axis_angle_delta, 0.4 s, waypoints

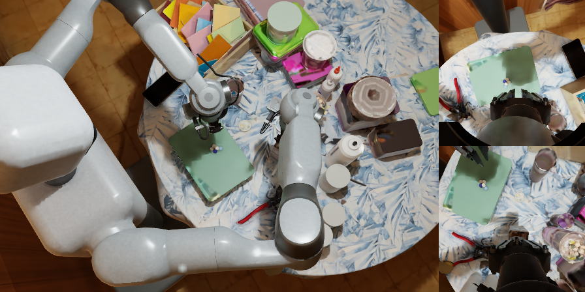R 533 -149 141, 0 0 -100, 93 37 1, 8. L 376 15 145, 0 0 -100, 28 96 0, 20. Camera 150 -333 1393, 16 22 -96, 81 -59 0

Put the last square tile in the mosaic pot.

right position: 1.5 -1.3 -0.2; rotation: 0.00 -0.02 -1.00 5.9; gripper: 0.5
left position: 0.0 -5.4 -4.2; rotation: 0.00 0.02 -1.00 13.5; gripper: 1.9
